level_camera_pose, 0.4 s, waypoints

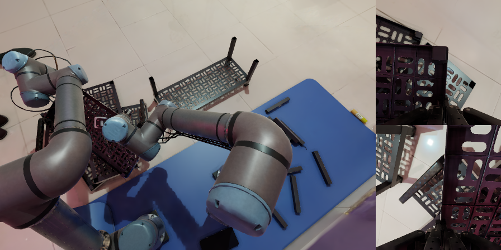R -294 805 373, -23 83 51, -53 33 -78, 3. L -540 807 545, 19 94 28, 49 -34 81, 3. Camera 1003, 0 92 40, 100 0 0
R427701343477583551447533422003 L365702386519594528549466581003

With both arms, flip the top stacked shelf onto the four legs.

R428670351471566570479567428000 L357672372519574564515433573000
